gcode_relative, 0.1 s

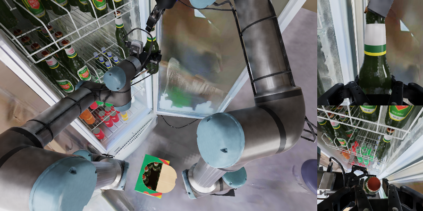R 488 49 1284, 15 40 -90, 94 -34 0, 45. L 498 46 1150, 87 -38 -31, -40 -92 0, 67. Camera -128 -7 1695, 51 1 -86, 5 -100 2

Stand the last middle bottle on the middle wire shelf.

T1 G91 G1 X-1.4 Y-3.7 Z0.3 A0.1 B-0.1 C0.1 S52.3
T2 G91 G1 X-0.5 Y4.2 Z0.6 A0.3 B-0.5 C1.6 S26.4
